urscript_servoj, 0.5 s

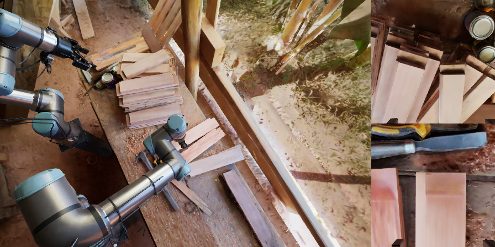R joints 99 -69 100 -121 -90 7, 561 -83 87, 0 0 -100, -4 100 0, 81. L joints 73 -126 113 -103 -82 -16, 375 367 402, 46 1 -89, 0 100 0, 88. Camera 481 -303 1100, 15 27 -95, 87 -50 0
servoj([1.7329, -1.1992, 1.7427, -2.1165, -1.5744, 0.1228]) # right
rq_move(18) # right
servoj([1.2678, -2.1984, 1.9698, -1.8034, -1.4257, -0.2732]) # left
rq_move(0) # left

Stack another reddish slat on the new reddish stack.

servoj([1.7374, -1.1637, 1.8543, -2.2638, -1.5744, 0.1267]) # right
rq_move(20) # right
